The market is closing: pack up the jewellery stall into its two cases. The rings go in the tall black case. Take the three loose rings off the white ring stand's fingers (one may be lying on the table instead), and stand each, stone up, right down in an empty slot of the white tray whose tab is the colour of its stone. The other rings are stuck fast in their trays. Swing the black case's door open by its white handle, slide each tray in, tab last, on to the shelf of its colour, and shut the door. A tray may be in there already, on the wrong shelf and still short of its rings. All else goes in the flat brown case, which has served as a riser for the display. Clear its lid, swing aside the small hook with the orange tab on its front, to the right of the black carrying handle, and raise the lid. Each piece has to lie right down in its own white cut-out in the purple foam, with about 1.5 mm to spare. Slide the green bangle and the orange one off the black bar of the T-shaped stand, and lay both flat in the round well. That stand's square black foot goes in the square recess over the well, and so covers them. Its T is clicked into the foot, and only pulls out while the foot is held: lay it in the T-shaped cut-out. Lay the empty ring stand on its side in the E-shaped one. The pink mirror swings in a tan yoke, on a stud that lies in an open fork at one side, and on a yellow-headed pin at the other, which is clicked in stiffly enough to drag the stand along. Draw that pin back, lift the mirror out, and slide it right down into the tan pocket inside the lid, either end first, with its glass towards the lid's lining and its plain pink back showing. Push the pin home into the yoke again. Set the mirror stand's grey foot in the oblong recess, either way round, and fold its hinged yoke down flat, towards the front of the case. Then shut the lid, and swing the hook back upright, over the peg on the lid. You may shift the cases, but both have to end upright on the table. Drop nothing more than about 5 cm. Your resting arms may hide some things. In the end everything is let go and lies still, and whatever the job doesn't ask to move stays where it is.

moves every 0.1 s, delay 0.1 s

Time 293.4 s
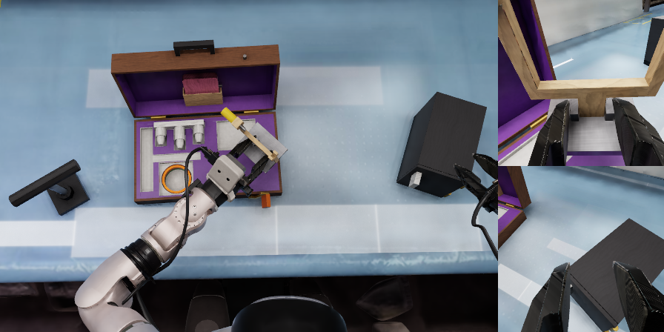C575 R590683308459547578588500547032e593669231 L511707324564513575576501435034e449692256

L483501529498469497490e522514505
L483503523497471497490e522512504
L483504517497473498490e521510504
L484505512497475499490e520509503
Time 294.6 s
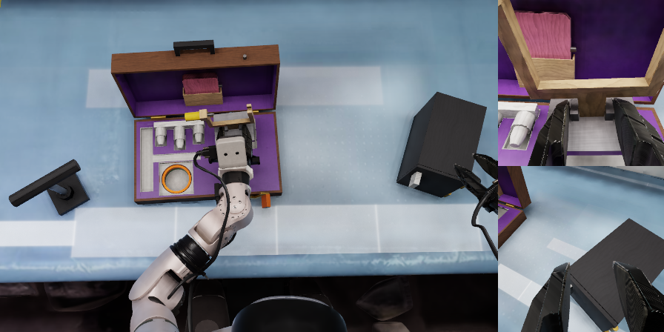C575 R590683308459547578588500547032e593669231 L497716336495528596599490508034e466701258

L505493500503502502490
L505493500503502502490
L506492500503502502490
L506493500503502502490
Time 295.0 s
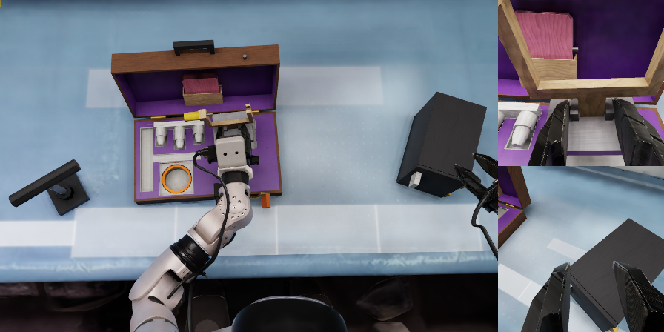C575 R590683308459547578588500547032e593669231 L496716336494528596599491508034e466701258

L505495500502501501490
L503496501
L502497501
hold
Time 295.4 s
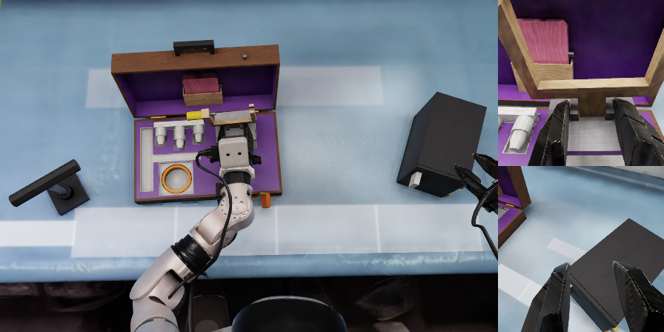C575 R590683308459547578588500547032e593669231 L497714336495526596599492507034e466701258

hold
L500506500
L500511500
L499514500
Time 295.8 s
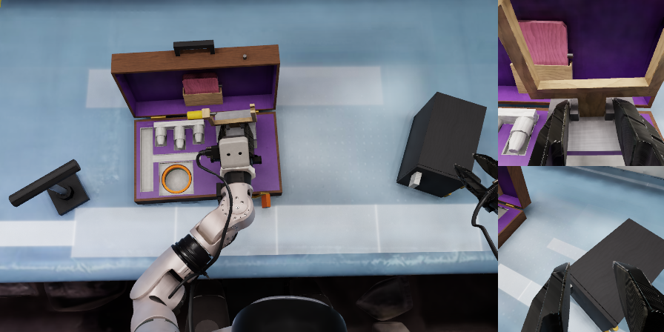C575 R590683308459547578588500547032e593669231 L498715336495525597599492507034e467701258

L498515500
L498513499
L499512499
L499512499
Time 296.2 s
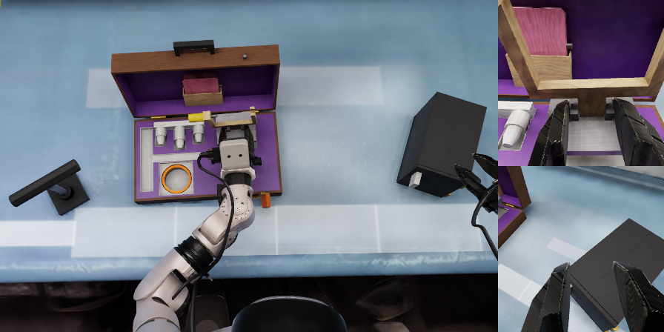C575 R590683308459547578588500547032e593669231 L498718337495525597599492507034e468702257

L499512499
L499509499
L498507499
L499504499
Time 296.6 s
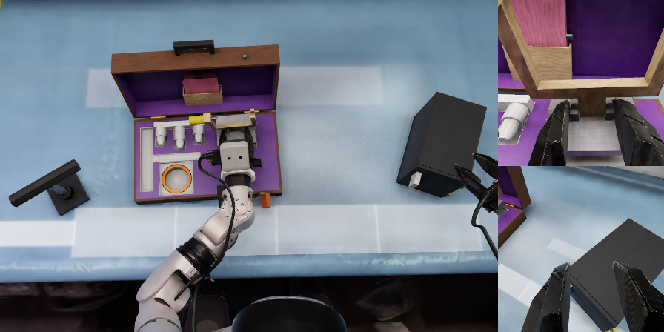C575 R590683308459547578588500547032e593669231 L498721337495525597599492507034e469702257

L499504499
L499504498
L500503498
L500502499
hold
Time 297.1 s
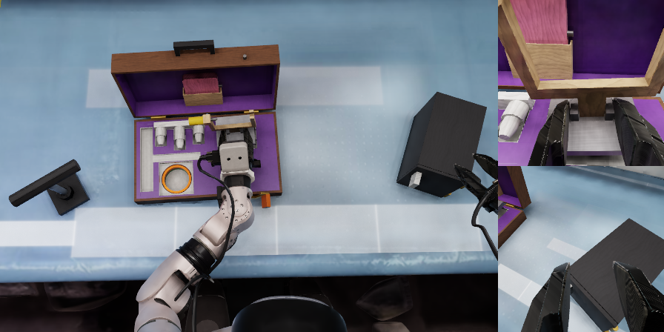C575 R590683308459547578588500547032e593669231 L497721336495525597599492507034e469703257

hold
L502500500501501500490
L504499500
L504499500
L502500500
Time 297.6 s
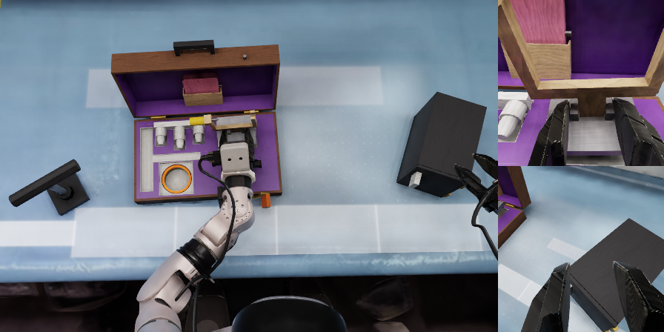C575 R590683308459547578588500547032e593669231 L498721336496525597599492507034e469703257

hold
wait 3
L501501501
L501504501
L501506501
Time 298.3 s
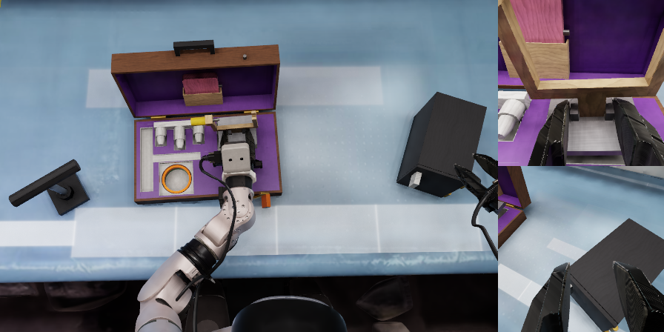C575 R590683308459547578588500547032e593669231 L498722336496525597599492506034e470703257

L500506501501500499490
L500503500
hold
L498501498
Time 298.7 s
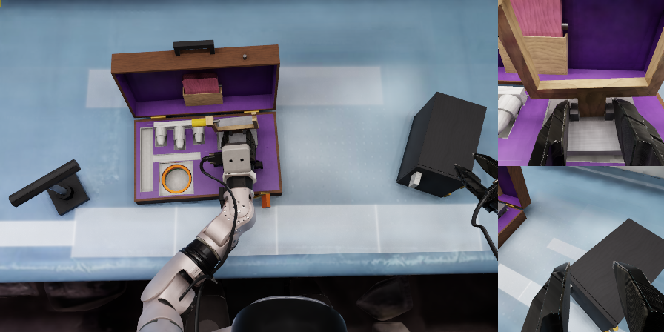C575 R590683308459547578588500547032e593669231 L499723337496524597599491506034e471703256

L497502497
L497501495
L497500495
L497500497
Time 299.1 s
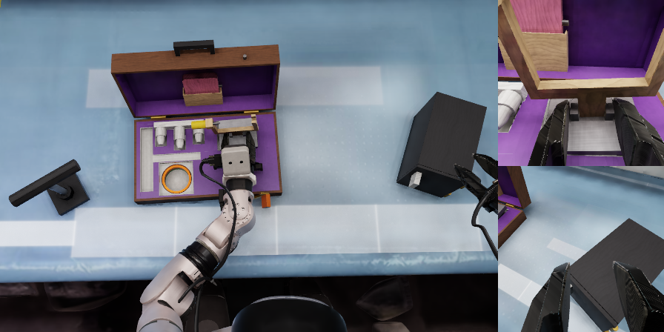C575 R590683308459547578588500547032e593669231 L499724336497524597599490506034e470703256

L498502498
L499503498498500501490
L499504498497500502490
L499505498496500502490
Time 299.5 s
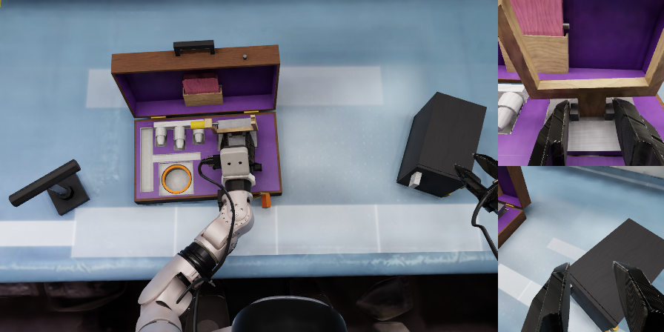C575 R590683308459547578588500547032e593669231 L499723335498524597599490505034e469703255

L500506499495500502490
L500506499495499502490
L500506499495500503490
L500506499495500503490
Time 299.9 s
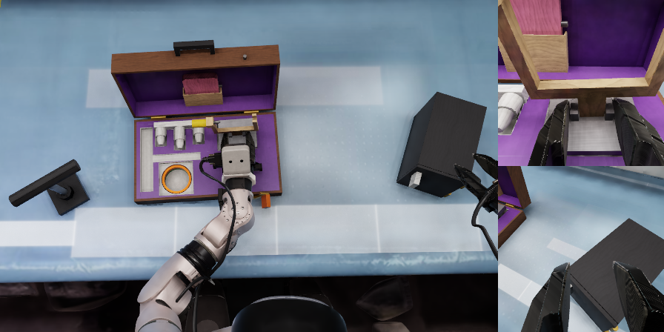C575 R590683308459547578588500547032e593669231 L499724336497526596600493505034e469703256

L500506499495500502490
L500507499495500502490
L500507499495500502490
L500507500495500503490
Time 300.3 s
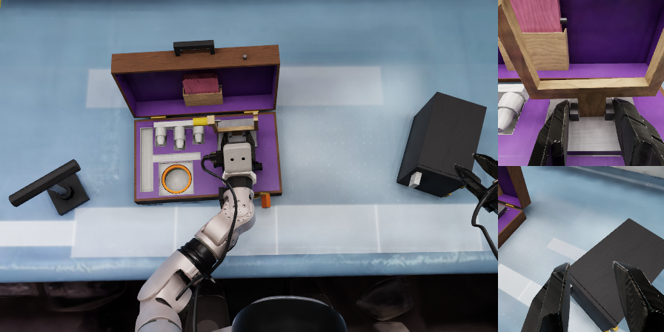C575 R590683308459547578588500547032e593669231 L498724336495529595600496506034e469703257

L501507500494500503490
L501506500495500502490
L500504500
L499502500
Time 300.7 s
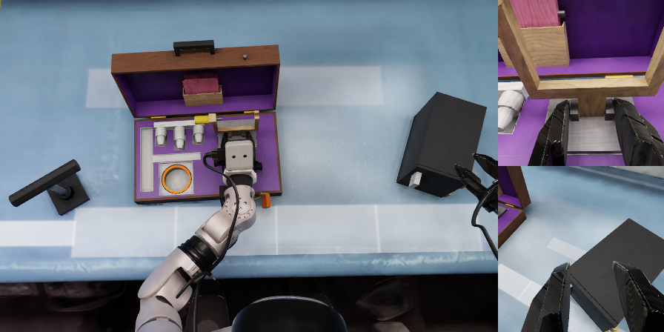C575 R590683308459547578588500547032e593669231 L498726336494533594600499506034e470702258

hold
hold
hold
hold
hold
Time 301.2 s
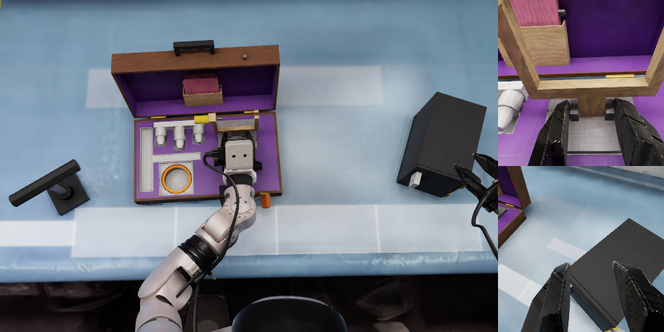C575 R590683308459547578588500547032e593669231 L498726336494534594600499507034e470702258

L500501499500500500515
L500501499500500500515
L500501500500500500513
L499503499
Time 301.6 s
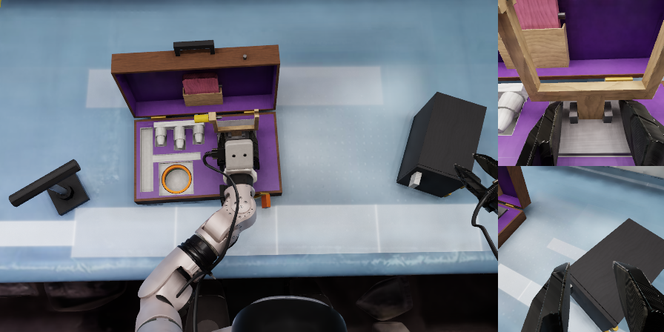C575 R590683308459547578588500547032e593669231 L498725336494533594600498507046e470702258

L499503499
L499503499
L499503499
L499502499
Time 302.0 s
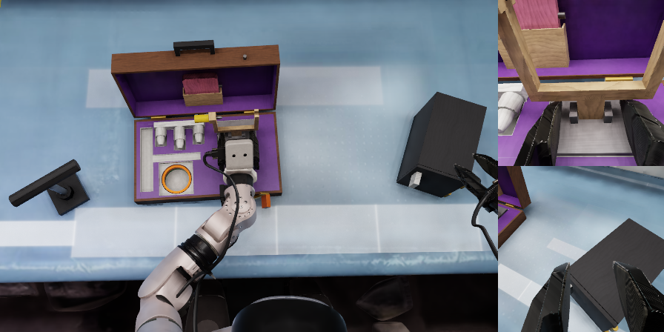C575 R590683308459547578588500547032e593669231 L498725336494534594600499507047e470702258

L499502499
L500502499
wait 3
L500493488
L501485476
L503476472
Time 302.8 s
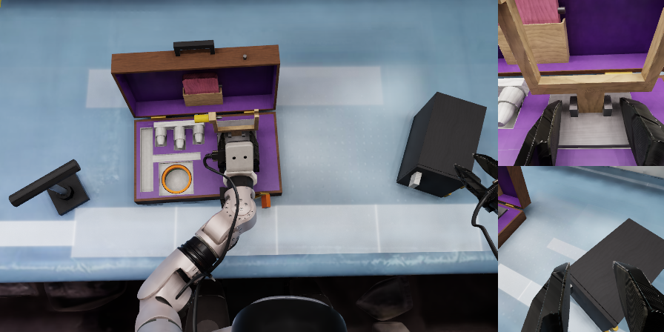C575 R590683308459547578588500547032e593669231 L498725334494534594600499507047e469702257

L504473475499502499500
L502472482497502499500
L500473487495503499500
L496464492492504500495
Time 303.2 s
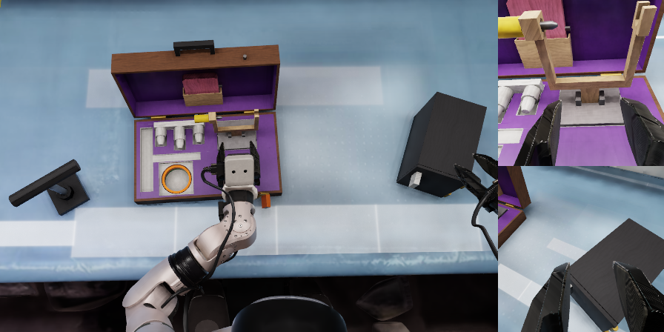C575 R590683308459547578588500547032e593669231 L499717326496535593600499505047e463702255

L492455495490505500495
L491456500487506500478
L490464504486507500481
L489477511485507500474
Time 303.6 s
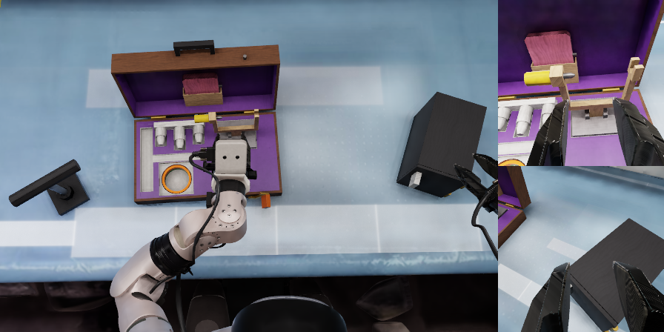C575 R590683308459547578588500547032e593669231 L496702326500545589600501500031e459695262

L487487516485506500483
L487499520486505499483
L488504521488504499491
L490507519490503499500
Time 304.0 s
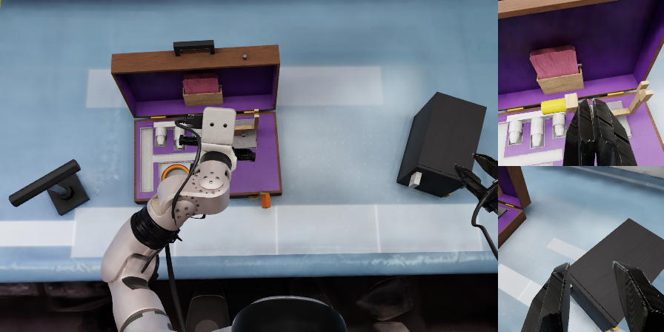C575 R590683308459547578588500547032e593669231 L492697332505558581600501493001e457686269

L492506516493502499500
L493507513495501500500
L494505511
L494502509499500500500
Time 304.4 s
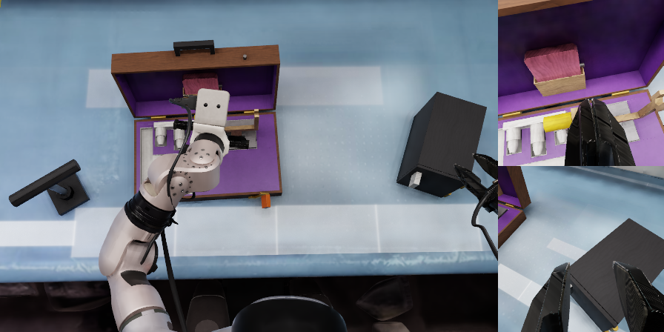C575 R590683308459547578588500547032e593669231 L491700337508565576599500489000e458682271

L496501508499500500500
L497500508499501500500
L496500508
L497502508499501499500
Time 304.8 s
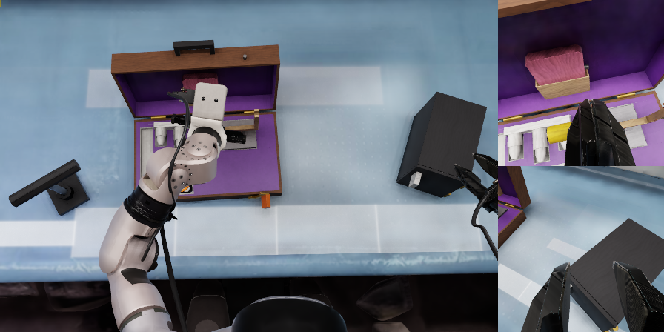C575 R590683308459547578588500547032e593669231 L490702339509566575599500488000e458681272

L497500506
L497499504
L498498501
L498498501
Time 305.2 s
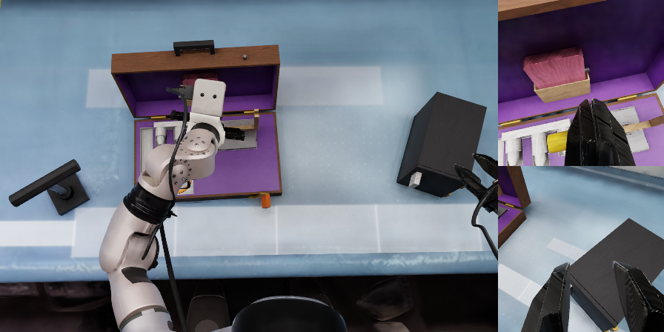C575 R590683308459547578588500547032e593669231 L489702340510566574599499487000e458680273

L498498501
L498498501
L498498501
L499498501
L499498500
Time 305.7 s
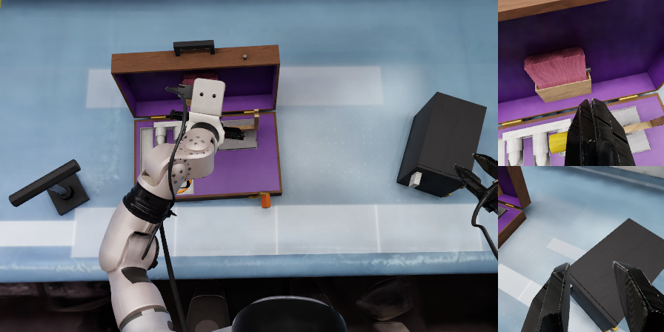C575 R590683308459547578588500547032e593669231 L489702341510567574599500488000e458680273

L499498501
L500498501
L501498500
hold
hold
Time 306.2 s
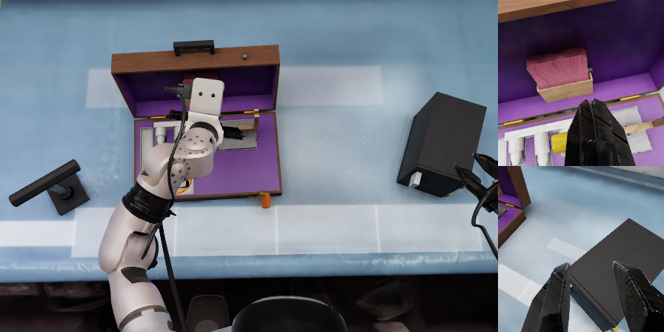C575 R590683308459547578588500547032e593669231 L489702341509567574599500488000e458679273

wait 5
L500505501
L499509501500499501500
L499510489
L500510477
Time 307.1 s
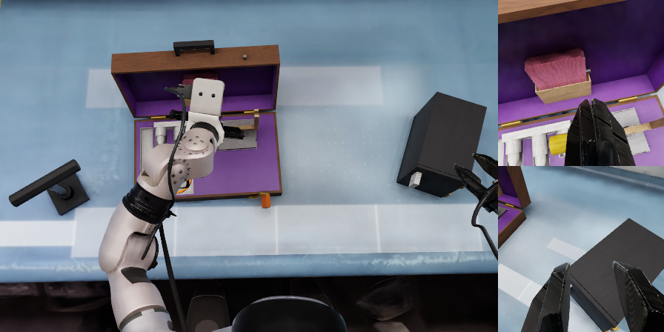C575 R590683308459547578588500547032e593669231 L489702341509565575599499489000e458681271

L502512468
L502517466497501501500
L502523467497501501500
L502528468496501502500
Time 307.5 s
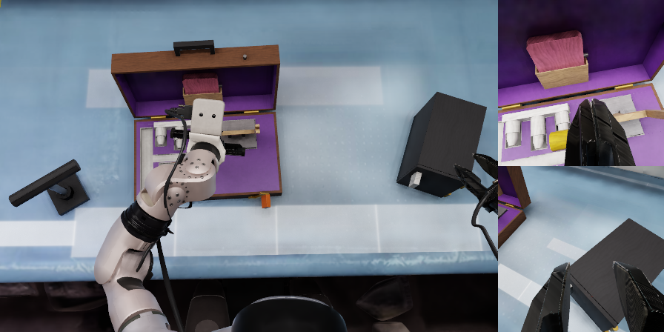C575 R590683308459547578588500547032e593669231 L489704332509564577599498490000e455686267

L501530472497501502500
L502525477
L501517486
L500517490
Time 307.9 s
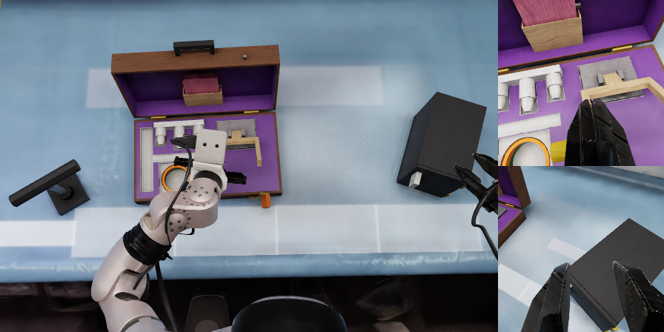C575 R590683308459547578588500547032e593669231 L490713323509567574599499489000e453692261

L500518493
L500522492
L500516494
L501514496
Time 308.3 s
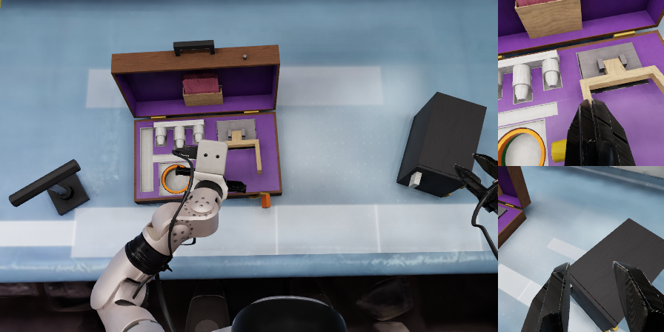C575 R590683308459547578588500547032e593669231 L490718321508566574599499489000e452695257

L501513498
L501515499
L501516499
L500516498
